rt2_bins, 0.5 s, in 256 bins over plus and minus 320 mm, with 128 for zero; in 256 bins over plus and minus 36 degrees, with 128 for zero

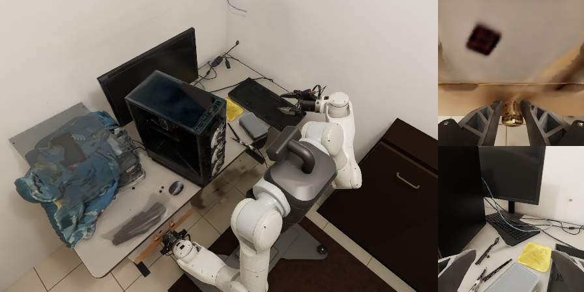R 259 -400 259, 90 37 -23, 38 -92 0, 82. L 355 349 -156, 74 -7 -67, -9 -100 0, 21. Camera -70 463 1194, 35 -43 -83, -77 -64 1

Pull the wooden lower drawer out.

0 128 128 128 128 128 128 0 128 128 127 128 128 129 221
